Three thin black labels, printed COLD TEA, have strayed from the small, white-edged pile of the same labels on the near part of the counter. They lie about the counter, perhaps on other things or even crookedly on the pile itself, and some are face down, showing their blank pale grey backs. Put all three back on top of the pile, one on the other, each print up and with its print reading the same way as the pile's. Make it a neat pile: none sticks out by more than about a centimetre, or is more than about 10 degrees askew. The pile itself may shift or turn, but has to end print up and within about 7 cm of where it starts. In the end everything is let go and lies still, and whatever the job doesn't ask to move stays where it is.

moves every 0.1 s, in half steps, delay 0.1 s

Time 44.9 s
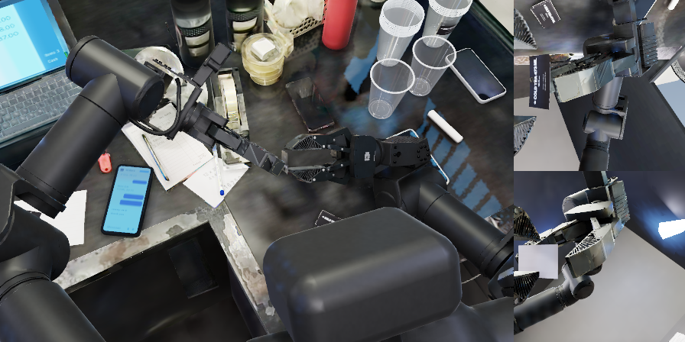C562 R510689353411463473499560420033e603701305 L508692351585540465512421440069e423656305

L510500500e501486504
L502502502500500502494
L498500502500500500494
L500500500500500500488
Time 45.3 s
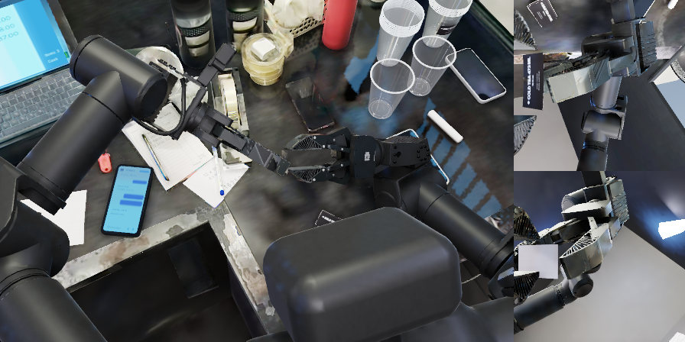C562 R510689353411463473499560420033e603701305 L510692351585540465512421440065e423654306

L500500500500500500488
L500500500500500500488
L500500500500500500490
L500498498498500500493
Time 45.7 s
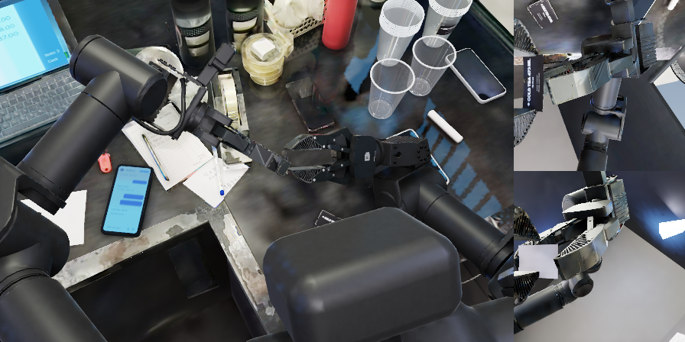C562 R510689352411463473499560420033e603701305 L509692352585540466513421440054e423654306

L500498498498500500494
L500498498498500500494
L500498498500502500494
L500498498500502498504
hold
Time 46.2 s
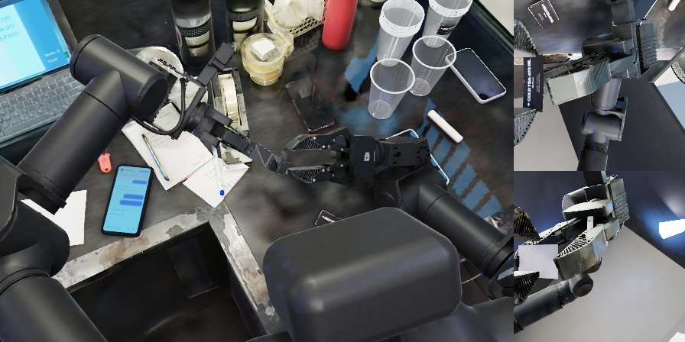C562 R510689352411463473499560420033e603701305 L509692352585540465513421440054e423654306

hold
hold
hold
hold
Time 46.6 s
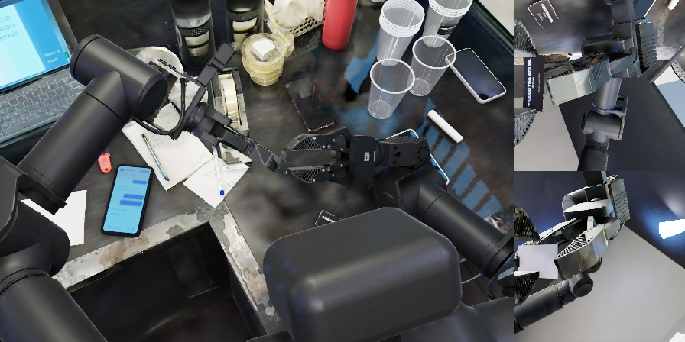C562 R510689352411463473499560420032e603701305 L509692352585540465512421440054e423654306

hold
R500500500500500500516
R500500500500500500516
R500500500500500500513
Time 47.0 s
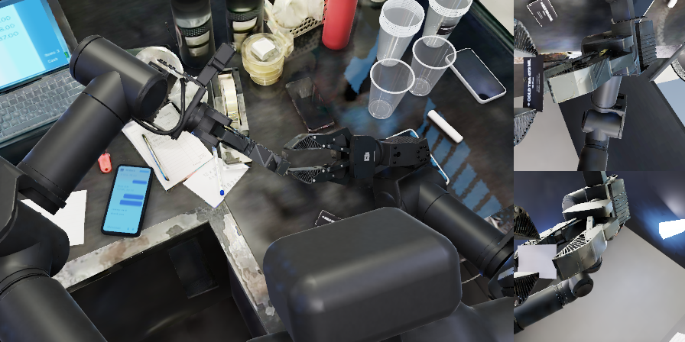C562 R510689352411463473499560420043e603701305 L510692351585539465511421440054e423654306

R500500500500500500506
hold
hold
hold
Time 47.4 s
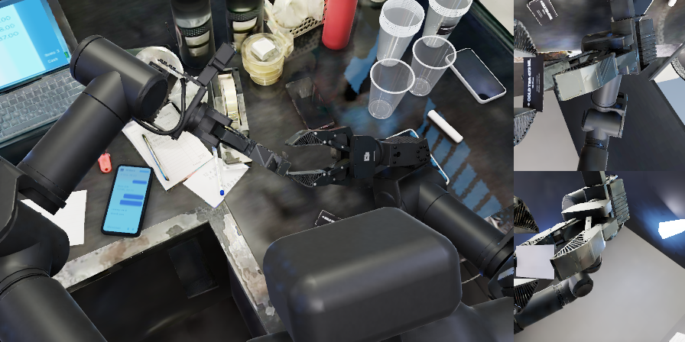C562 R510689352411463473499560420048e604700305 L510692351585539465511421440054e423654306

hold
R528504502502500500508 L492500500
R556506504500500500508 L485498501
R566490500500500500509 L494506499508508502500
R561468492500500500505 L507514497516518503500
R551462490e562466497 L513516495516520501500
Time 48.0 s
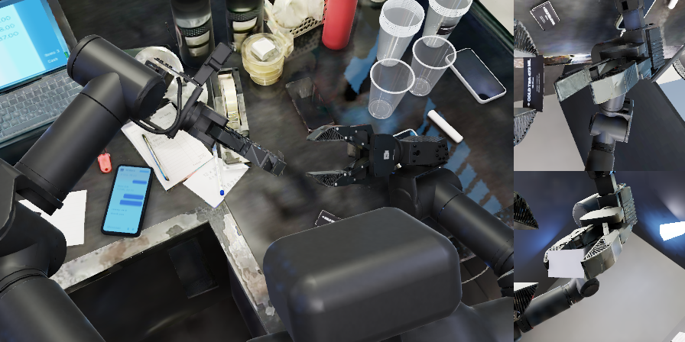C562 R521687353412462473499559419057e610697304 L508693352583542463509424435054e423654306

R551462490e562460499 L513516495516520501500
R554460487 L513520495518520502500
R550462488 L515516495516520501500
R552462488502500498505 L513516495516520503500
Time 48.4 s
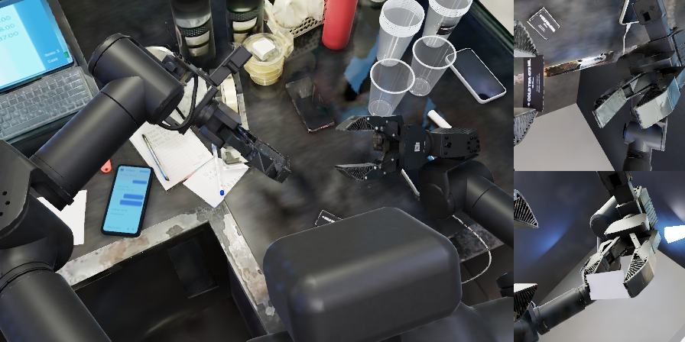C562 R532678352411462474498559419058e622690302 L511697351577547457500433426054e426653308

R553460489502498498505 L513516497518520504500
R551462490 L513514497516520501500
R551462490 L513516497516520501500
R555460489 L513518497518522502500
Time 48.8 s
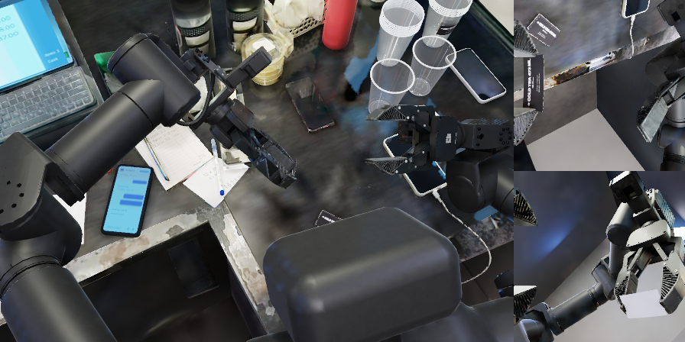C562 R543671351411462473499559420062e630682300 L513700351570554454490443419054e429652310

R552462488 L513514497516520501500
R550462488500500500506 L513514497516520501500
R553460489500500500506 L513516499518520504500
R550464488500500498505e534438495 L513516497516518503500
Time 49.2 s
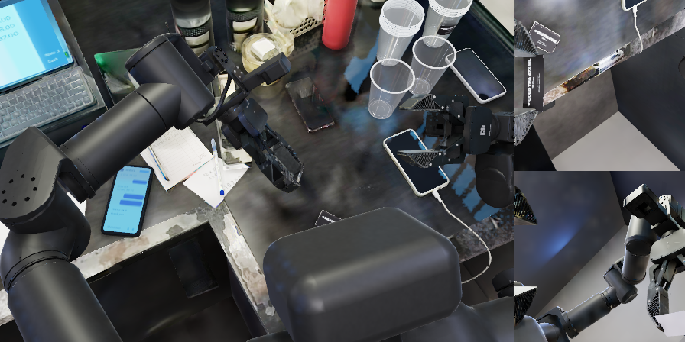C562 R554662350412461474498559419066e638672298 L516704351562561451479453414054e431652312

R550464488e531436496 L513514497516520501500
R554462487 L511516496518522502500
R547466490 L511514496516520501500
R537474491 L513516497518522502500
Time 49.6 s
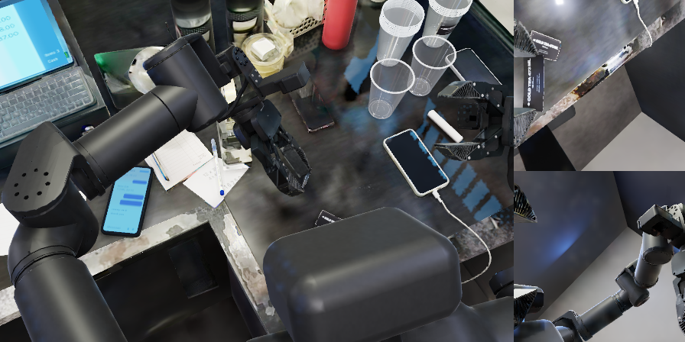C562 R564654348411462474498559420068e644660297 L518707350555568451468464413054e434652313

R531478490 L515520497522528503500
R518486494 L517522495524530503500
R503498495 L515524495526530503500
R499502496e499516494 L515524497526530503500
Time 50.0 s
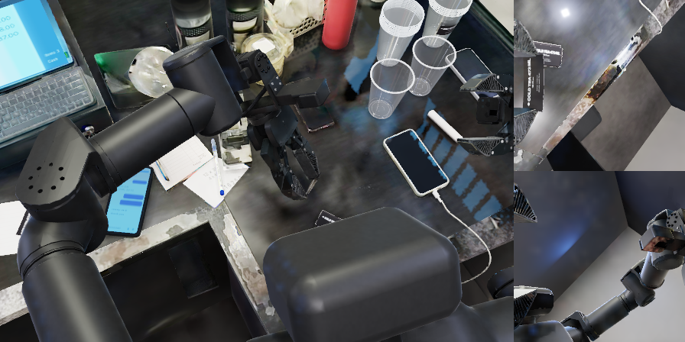C562 R568651348411462474498559420068e646653296 L521712350544577454451478416054e437652315

Re499518494 L517522497526530503500
L515522497526528503500
L515520497526530503500
L513520497524530503500
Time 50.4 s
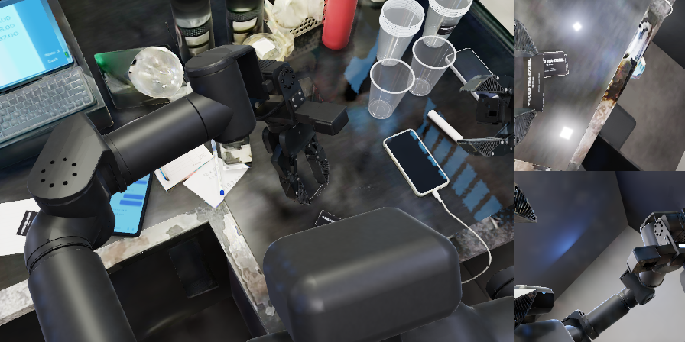C562 R568651347411463474499560420068e646655295 L524716350534586462435492425054e440651316

L515520497524530503500
L511522496526530503500
L513520497526530503500
Re497514495 L511520498526530503500
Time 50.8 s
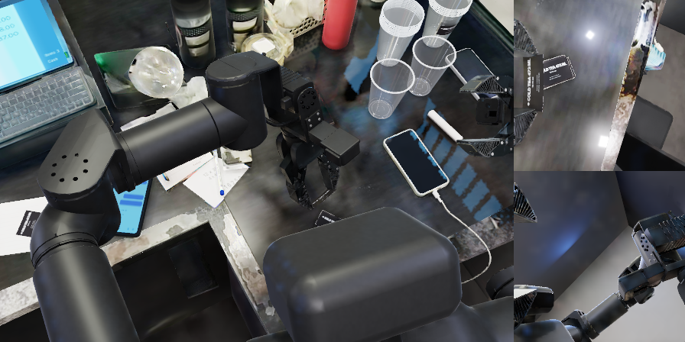C562 R568651347411463474499560420068e646655295 L527720350525593472420503440054e442650317

Re497516493 L511520498526530503500
L509518496524530503500
L509518496524530503500e504506501
L509518498526530503500e502508498
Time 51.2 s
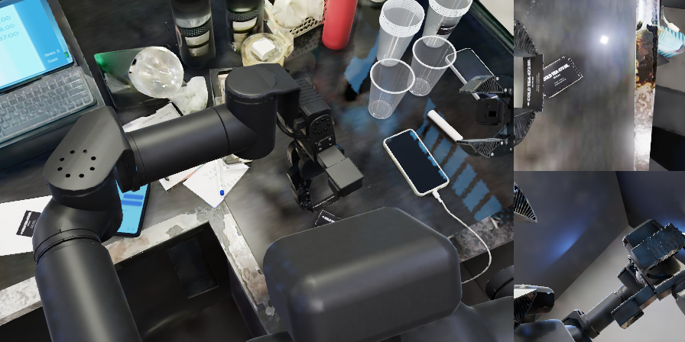C562 R568651347411462473499560420068e646657294 L528724351518597486409511459054e443650317

L511518494524528501500
L511516494524530501500
L507516497524530503500
L504516499526530503500
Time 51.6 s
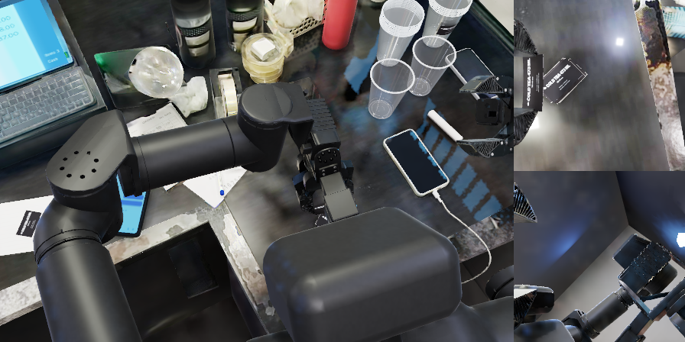C562 R568651347411462473499560420068e646657294 L531728351516599500403516481054e443650317

Re497512495 L505516497526530503500
Re497514495 L503514495523528505500e497508497
L502512498525528505500e495512497
L507512495524530503500
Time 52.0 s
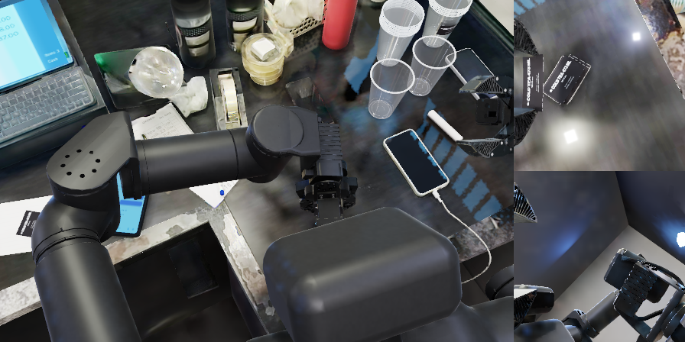C562 R568651347411462473499560420068e646658293 L532730352515598516401514504054e443650317

L506512493522528501500
L499508496514516501500
L498506498516518503500
L502506500522526503500
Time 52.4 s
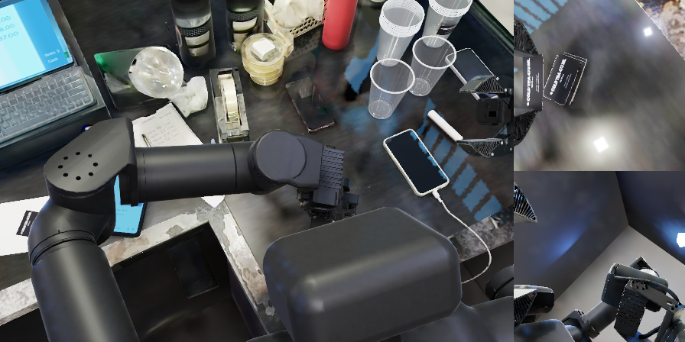C562 R568651347411462473499560420068e646658293 L533732352518595527403512522054e441651316

L501508496524530503500e489508494
L498508498523528505500e485512493
L501506494524528503500
L501504494524530503500
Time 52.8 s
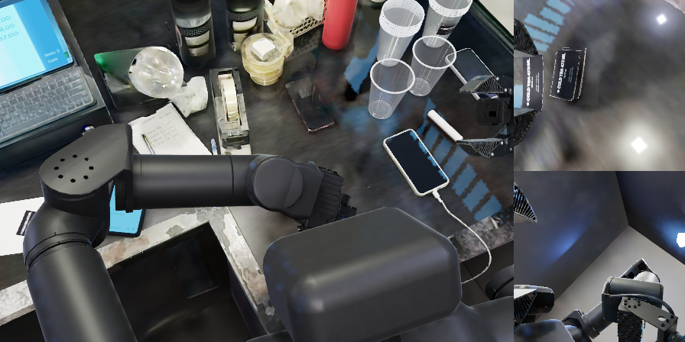C562 R568651347411462473499560420068e646658293 L534732352523589540410504543054e439651316

L497504493514518503500
L497502497504504501500
hold
hold
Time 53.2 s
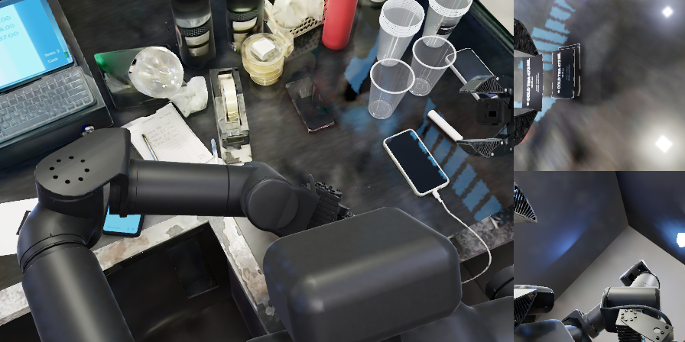C562 R568651347411462473499560420068e646658293 L533733351525586544413500550054e438651315

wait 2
L505504497
L509506494
L514518491
L514528491
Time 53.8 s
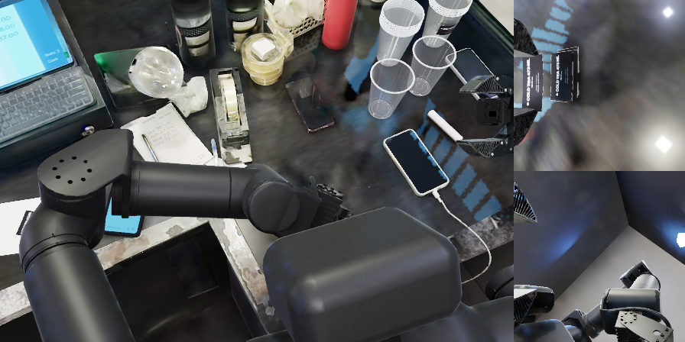C562 R568651347411462473499560420068e646658293 L535734351525586544413500550054e439652315

L508532491
L503530497e507532495
L500522500e503530495
L500516498
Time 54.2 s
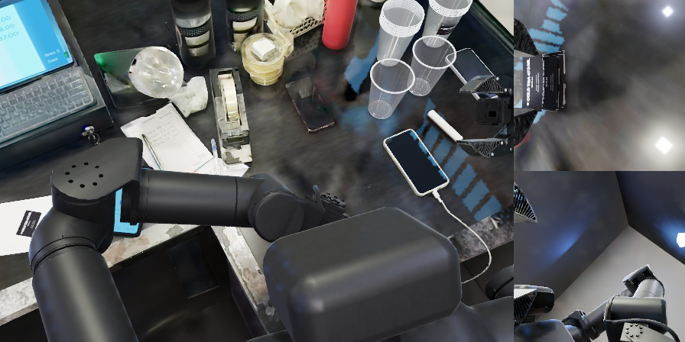C562 R568651347411462473499560420068e646658293 L536740349525586544413500550054e440656315

L500508500
L500504500
L500502500500500502514
L500502502500500502513
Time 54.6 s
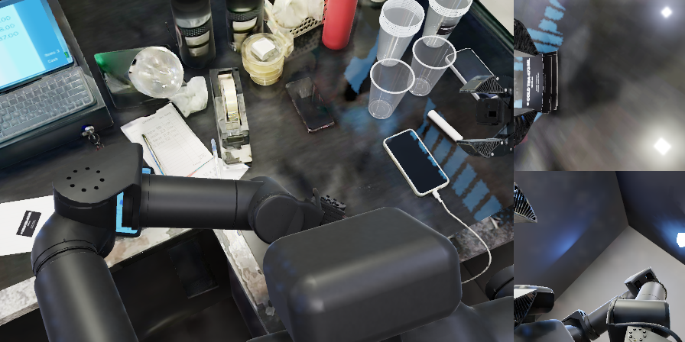C562 R568651347411462473499560420068e646658293 L536741349525586544413500549055e441658314

L500500500500500502511e500508498
Le498508498
hold
hold
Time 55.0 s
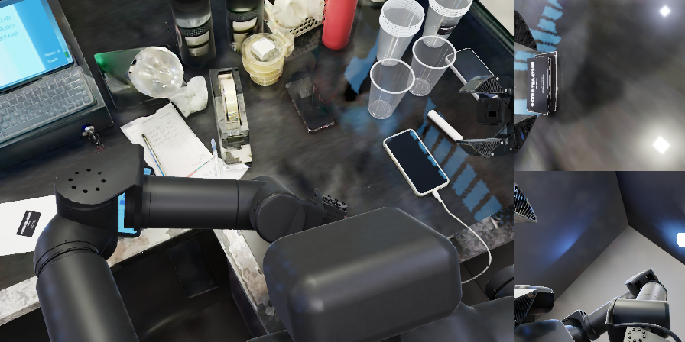C562 R568651347411462473499560420068e646658293 L536741349525587543413500550066e441659314

hold
L500490502
L500480502
L500464502500500498509
L500452502500500498509
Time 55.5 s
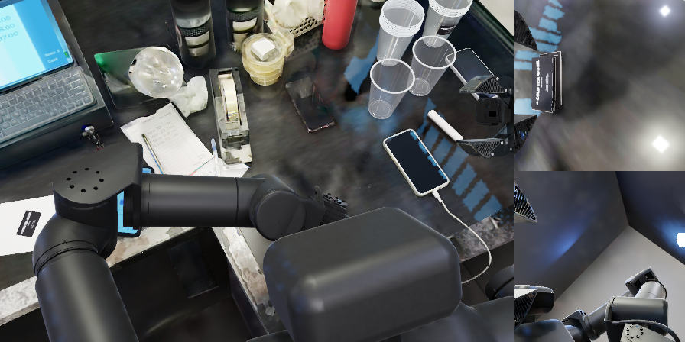C562 R568651347411462473499560420068e646658293 L536738349524587543413500549068e441658314

L500466502502500500508
L502486502
L502498498
hold
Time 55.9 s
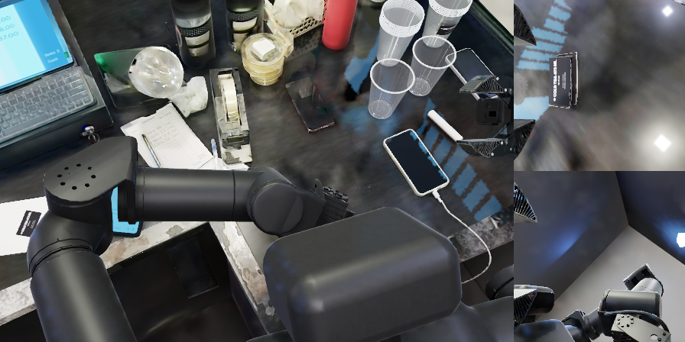C562 R568651347411462473499560420068e646658293 L536734350524587544413499549075e438655314

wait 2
L476490499
L449482499500498500500
L430478503
L430478502500498498500
L428478501500496500500
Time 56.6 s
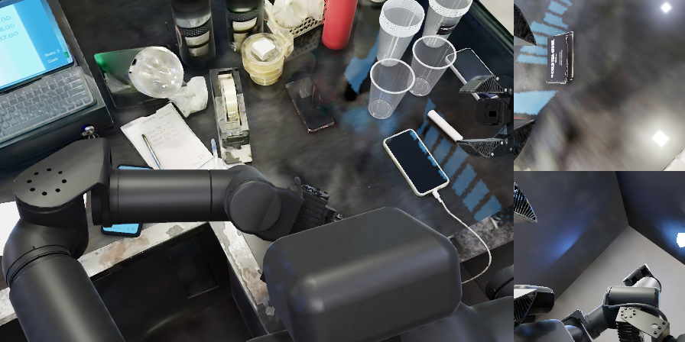C562 R568651347411462473499560420068e646658293 L524730350524587544412500548075e430653311

L455486501
L457488501
L443486500500500498500
L425482505500496500500e441492453
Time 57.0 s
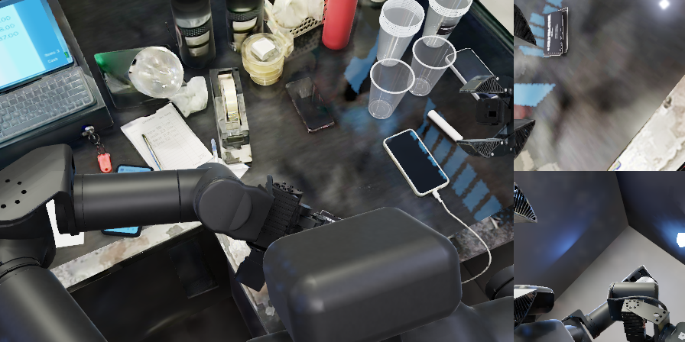C562 R568651347411462473499560420068e646658293 L513728350523587544412500547075e421650305

L454488503e464500468
L457492501
L442492496500498498500
L424486502
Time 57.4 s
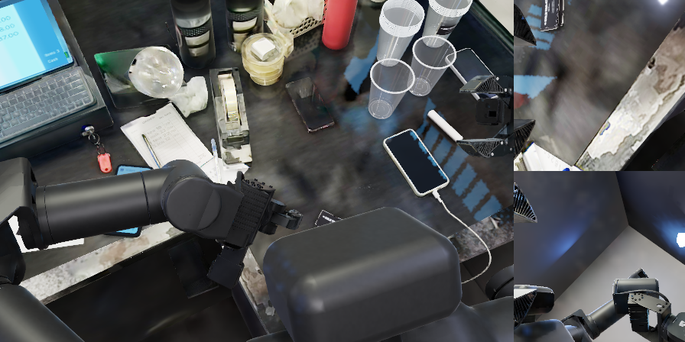C562 R568651347411462473499560420068e646658293 L501726350522587545411500545075e413648298

L453490500
L452490504500498500500
L441492500
L423490504502496500500
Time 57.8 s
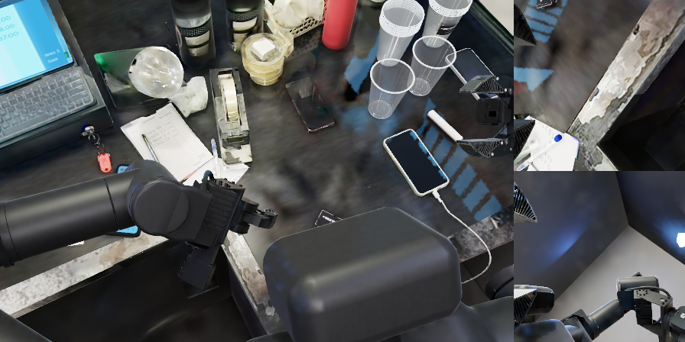C562 R568651347411462473499560420068e646658293 L490724350522587545410500544075e405646289

L453492502
L454494503
L442494502500498500500
L422492504
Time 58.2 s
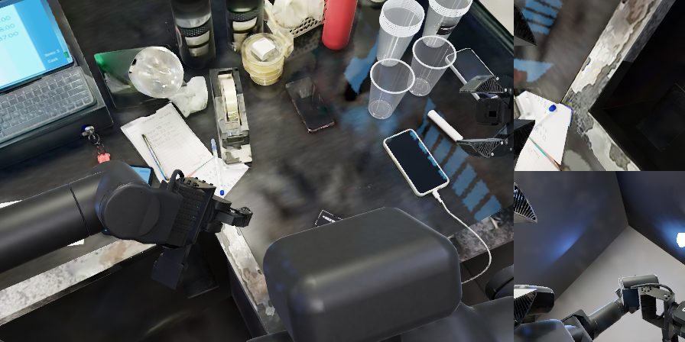C562 R568651347411462473499560420068e646658293 L479723350521587545410500543075e400644281

L450494504
L450496504500496500496e485506464
L440496502e483506455
L422498502500494500500
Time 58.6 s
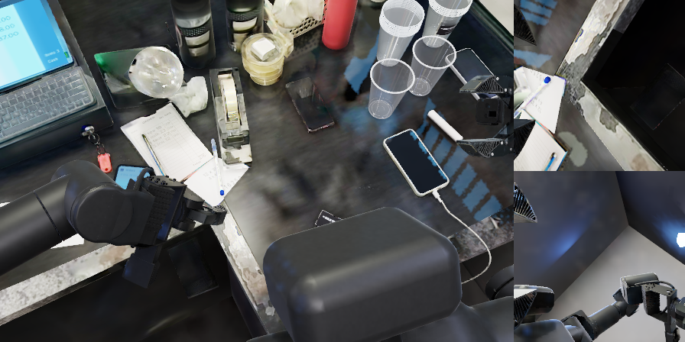C562 R568651347411462473499560420068e646658293 L467722350521587545409500542073e397643273

L451498502
L453500500
L440500502500498498500
L420500503500494500500
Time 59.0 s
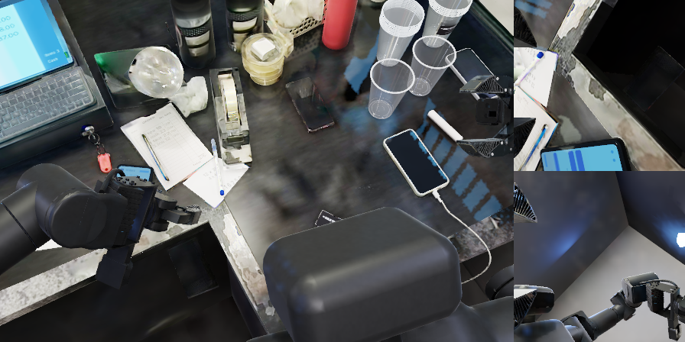C562 R568651347411462473499560420068e646658293 L456723350520586546408500540072e394643265

L449498501
L451498502
L440500502500498500500
L420502503500494500500
